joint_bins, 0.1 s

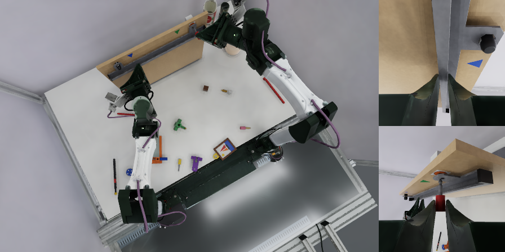R joints 4 97 89 -9 -22 57, 496 -181 326, 87 43 -26, -1 -50 -86, 13. L joints -28 104 71 30 -24 -91, 519 75 275, 100 -6 -4, 4 -1 100, 12. Camera 166 55 958, 10 -6 -99, -49 -87 1

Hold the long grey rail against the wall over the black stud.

128 128 128 128 128 128 0 128 128 128 128 128 128 0
